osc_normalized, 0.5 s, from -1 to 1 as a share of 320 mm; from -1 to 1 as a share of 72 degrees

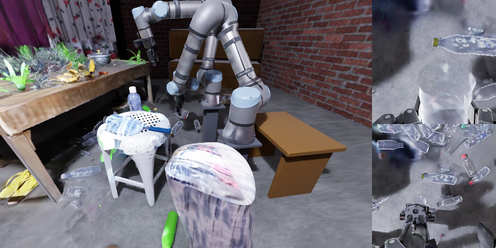R 384 -348 627, -26 -14 -96, -24 -95 20, 88. L 225 -290 270, -5 -15 -99, -35 -92 16, 59. Camera 353 847 778, -13 -87 -47, -99 15 0

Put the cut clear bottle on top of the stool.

[0.000, 0.000, 0.000, 0.000, 0.000, 0.000, -1.00, 0.152, 0.303, 0.277, -0.094, -0.180, -0.154, 0.56]
